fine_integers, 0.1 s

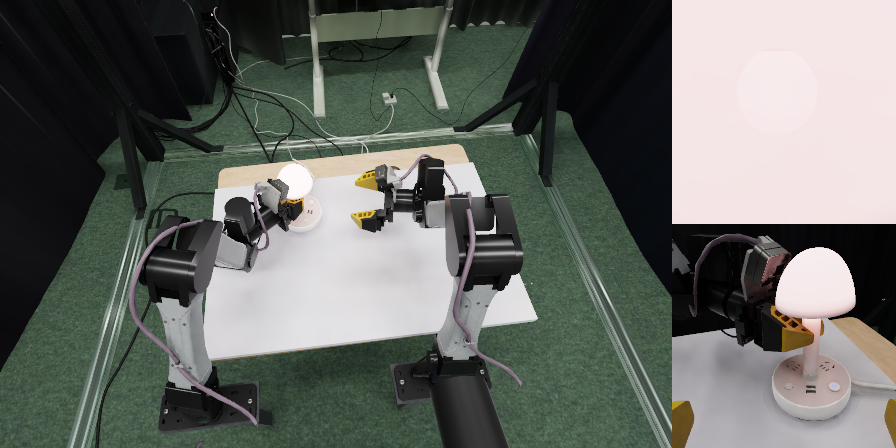R 403 -122 145, 23 97 -8, 97 -23 -3, 94. L 467 29 102, 65 -76 -9, -76 -65 1, 22. Camera -92 -31 850, 52 -4 -85, -11 -99 -3
40293,-12180,14486,-14508,-11207,-13134,9400,46715,2940,10239,17988,-8150,16355,2197

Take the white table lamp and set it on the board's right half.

40278,-12180,14490,-14503,-11204,-13129,9400,46443,2505,12599,17322,-8966,15868,0
